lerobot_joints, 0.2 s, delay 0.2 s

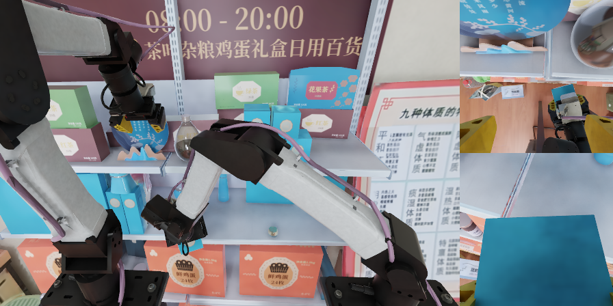R joints 68 151 86 1 36 38, 279 176 112, 68 11 -72, 30 -94 14, 65. L joints 2 77 71 -58 0 0, 315 264 446, 44 2 -90, 5 -100 0, 68. Camera -246 0 670, 88 6 -47, 5 -100 -2
{"right_j1.pos": 67.9, "right_j2.pos": 150.9, "right_j3.pos": 86.1, "right_j4.pos": 1.3, "right_j5.pos": 35.9, "right_j6.pos": 38.3, "right_grip.pos": 69, "left_j1.pos": 2.4, "left_j2.pos": 76.7, "left_j3.pos": 71.2, "left_j4.pos": -57.9, "left_j5.pos": -0.4, "left_j6.pos": -0.4, "left_grip.pos": 72}

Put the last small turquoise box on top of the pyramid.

{"right_j1.pos": 69.5, "right_j2.pos": 119.5, "right_j3.pos": 70.6, "right_j4.pos": -17.2, "right_j5.pos": 43.5, "right_j6.pos": 44.4, "right_grip.pos": 26, "left_j1.pos": 2.4, "left_j2.pos": 76.7, "left_j3.pos": 71.2, "left_j4.pos": -57.9, "left_j5.pos": -0.4, "left_j6.pos": -0.4, "left_grip.pos": 72}
